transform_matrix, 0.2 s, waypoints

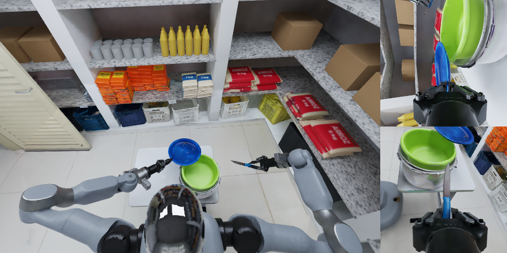R 385 -423 210, 29 60 -75, 96 -19 23, 19. L 447 65 230, 57 -75 -33, -20 27 -94, 6. Camera -75 -36 1205, 63 -2 -78, -6 -100 -2
right matrix: 0.005 0.956 0.293 0.385 0.781 -0.187 0.596 -0.423 0.625 0.225 -0.748 0.210; gripper: 0.019
left matrix: -0.794 -0.201 0.573 0.447 -0.608 0.267 -0.748 0.065 -0.002 -0.942 -0.334 0.230; gripper: 0.006

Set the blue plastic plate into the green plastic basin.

right matrix: 0.005 0.956 0.293 0.385 0.781 -0.187 0.596 -0.422 0.625 0.226 -0.748 0.210; gripper: 0.000
left matrix: -0.883 -0.157 0.441 0.403 -0.468 0.288 -0.835 0.029 0.004 -0.944 -0.328 0.241; gripper: 0.000
